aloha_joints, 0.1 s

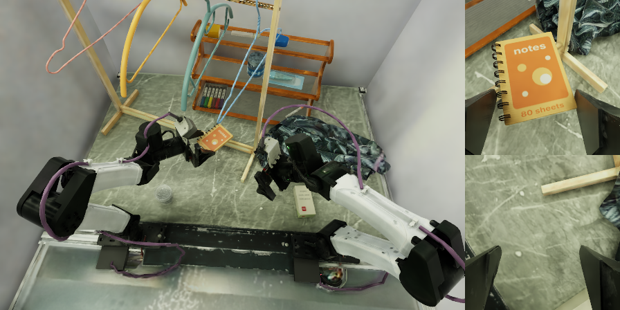R joints 37 57 34 -25 -19 -15, 182 -110 112, 33 64 -69, 86 -50 -6, 85. L joints -22 75 20 43 37 8, 289 92 141, 53 -83 -15, -84 -54 -1, 85. Camera -181 -15 841, 52 2 -85, 6 -100 1
[-0.380, 1.314, 0.349, 0.755, 0.641, 0.134, 0.98, 0.649, 0.999, 0.601, -0.432, -0.334, -0.256, 0.98]

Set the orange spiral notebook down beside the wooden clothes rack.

[-0.314, 1.250, 0.337, 0.517, 0.931, 0.311, 0.73, 0.655, 1.138, 0.682, -0.316, -0.531, -0.432, 1.00]
